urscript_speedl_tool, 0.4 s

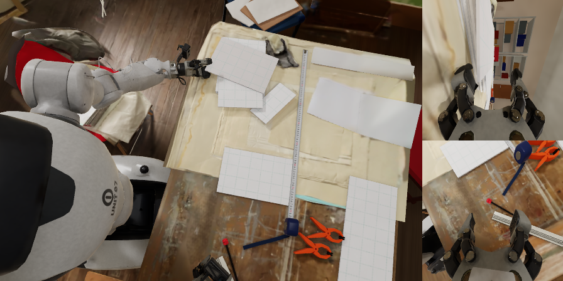R 24 927 -153, 50 67 55, 74 0 -68, 82. L -7 1012 647, 98 9 16, 9 -100 1, 75. Camera 1078, 0 96 29, 100 0 0

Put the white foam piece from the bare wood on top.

speedl(in_tool([0.000, 0.000, 0.000, 0.00, 0.00, 0.00]), a=5) # right
rq_move(84) # right
speedl(in_tool([0.000, -0.010, -0.150, 0.00, 0.00, 0.00]), a=5) # left
rq_move(95) # left
